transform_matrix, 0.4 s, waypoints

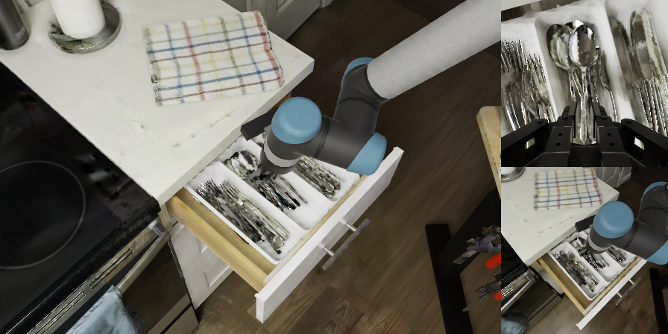R 671 -105 -80, 13 -21 -97, -85 -52 0, 15. Camera 715 465 877, 0 -52 -85, -100 1 -1
matrix: 0.505 -0.854 0.126 0.671 -0.828 -0.520 -0.208 -0.105 0.243 0.000 -0.970 -0.080; gripper: 0.015

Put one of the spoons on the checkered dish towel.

matrix: 0.503 -0.855 0.126 0.681 -0.830 -0.518 -0.207 -0.118 0.242 0.000 -0.970 -0.118
